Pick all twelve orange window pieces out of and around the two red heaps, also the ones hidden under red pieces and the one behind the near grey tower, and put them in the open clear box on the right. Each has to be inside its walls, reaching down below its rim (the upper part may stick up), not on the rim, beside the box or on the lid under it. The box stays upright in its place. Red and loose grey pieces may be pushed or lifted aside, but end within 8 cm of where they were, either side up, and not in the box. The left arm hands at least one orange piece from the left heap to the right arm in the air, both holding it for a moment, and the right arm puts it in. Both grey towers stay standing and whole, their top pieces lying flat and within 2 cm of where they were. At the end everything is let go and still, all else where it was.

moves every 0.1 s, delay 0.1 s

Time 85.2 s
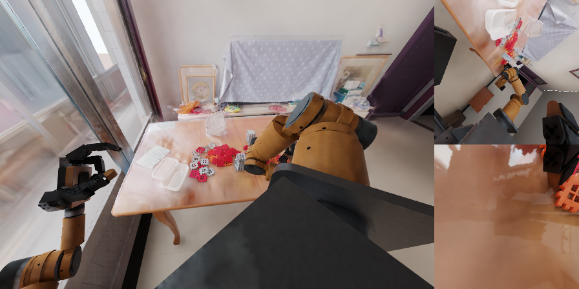C542 R610666403485597520423502436059e543625357 L415588327597498525475490596069e393633205 E462542

hold
hold
hold
hold
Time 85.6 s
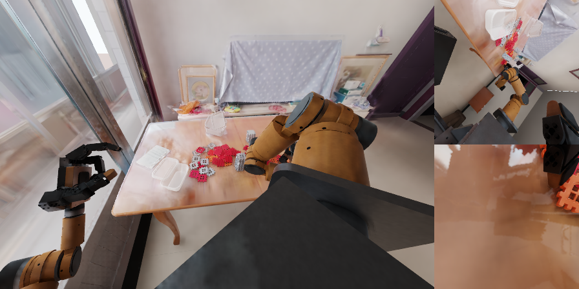C542 R610666403485597520423502436056e543625357 L415588327597498525475490596069e393633205 E462542

hold
R500498500
R500496500
R500491500
R500487500
R500491500
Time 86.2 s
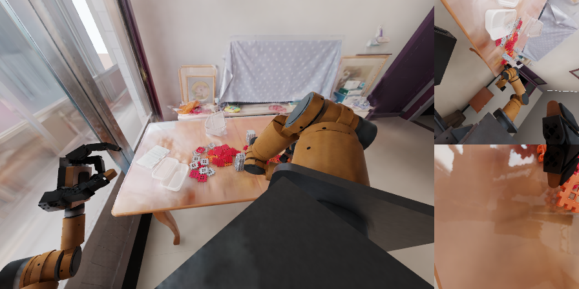C542 R610663403485597520423502436056e543625357 L415588327597498525475490596069e393633205 E462542

R498497500500497499500
R496499500499494499500
R495500499499491498500
R494500499500488497500
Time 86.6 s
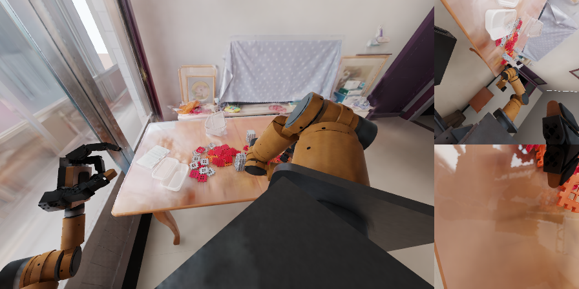C542 R608662403486597518429503430056e546627355 L415588327597498525475490596069e393633205 E462542

R493500498499486497500
R492500498499485496500
R496500499500492498500
R497500499499493498500
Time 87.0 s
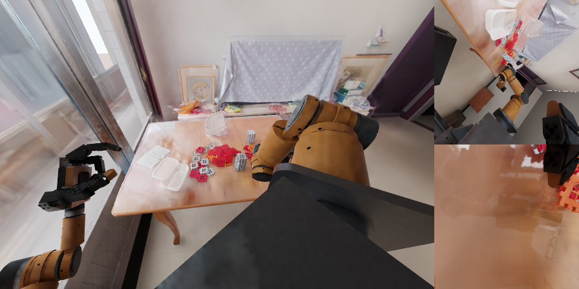C542 R606662402487598515443505418056e552631350 L415588327597498525475490596069e393633205 E462542

R493500499499489497500
R495500499500491498500
R496500499500492498500
R495499499499490498500
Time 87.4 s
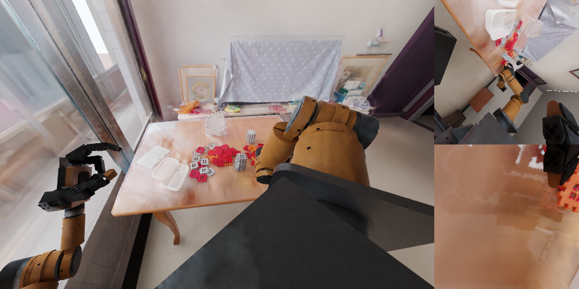C542 R603662402488599512455506411056e557632348 L415588327597498525475490596069e393633205 E462542

R496499500499492498500
R497500500500494498500
R496500499500494499500
R498501500500496500500
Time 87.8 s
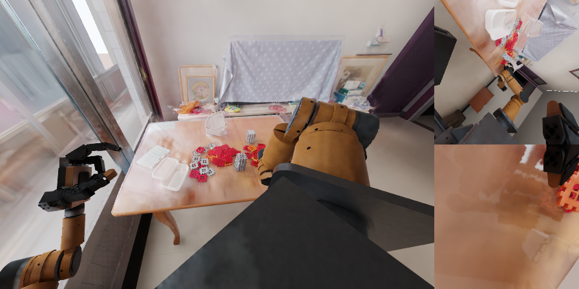C542 R601662402489599510465506406056e561633347 L415588327597498525475490596069e393633205 E462542

R500502500
R500501500500500500514
R500500500500500500514
hold
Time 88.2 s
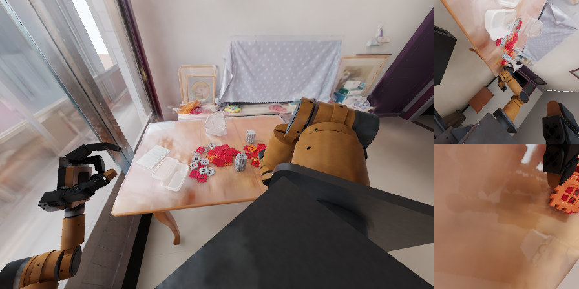C542 R601663402489599510466506406070e562634347 L415588327597498525475490596069e393633205 E462542

hold
hold
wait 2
R501499499500501497500
R501499498501501495500
